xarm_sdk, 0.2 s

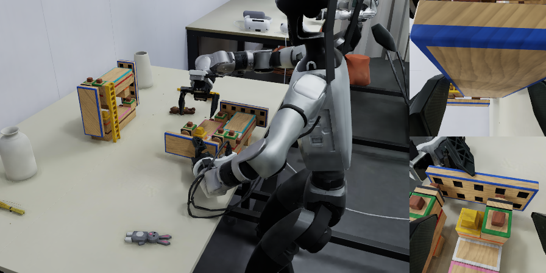R 308 44 129, -16 85 -51, 98 18 -1, 80. L 276 129 63, 61 -79 0, 0 -1 -100, 64. Camera -87 1000 638, 31 -81 -49, -93 -36 0
right.set_servo_cartesian([308.4, 43.6, 129.0, -179.1, -59.3, 99.5])
right.set_gripper_position(834)
left.set_servo_cartesian([276.0, 129.0, 63.3, -89.9, -0.3, -142.2])
left.set_gripper_position(661)

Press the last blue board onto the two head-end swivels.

right.set_servo_cartesian([308.3, 43.3, 128.9, -179.2, -59.2, 99.6])
right.set_gripper_position(846)
left.set_servo_cartesian([276.3, 123.0, 63.4, -90.2, -0.8, -142.2])
left.set_gripper_position(230)
